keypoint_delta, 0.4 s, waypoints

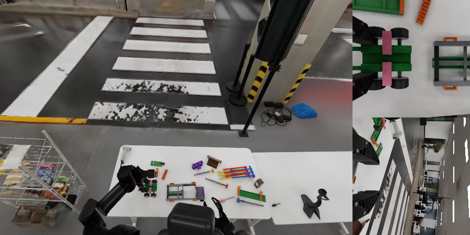R 240 1141 386, -41 4 91, 91 -10 41, 45. L -176 1295 537, 27 96 -1, 0 -1 -100, 48. Camera 1398, 2 72 69, 100 -3 0

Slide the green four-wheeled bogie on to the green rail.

R491513521480520477463517489 L559495488499501546499500456
